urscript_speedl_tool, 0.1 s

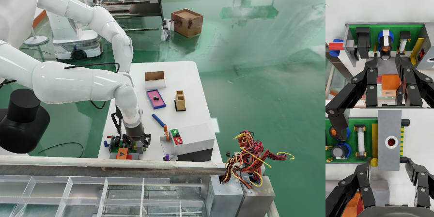R -114 838 725, 4 97 26, 100 -3 -4, 54. L -188 818 776, -1 85 -53, 100 0 -2, 28. Camera 876, -1 64 77, 100 1 0

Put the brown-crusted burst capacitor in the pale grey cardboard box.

speedl(in_tool([0.000, 0.000, 0.000, 0.00, 0.00, 0.00]), a=5) # right
rq_move(149) # right
speedl(in_tool([-0.001, -0.002, 0.009, 0.00, 0.00, 0.00]), a=5) # left
rq_move(183) # left
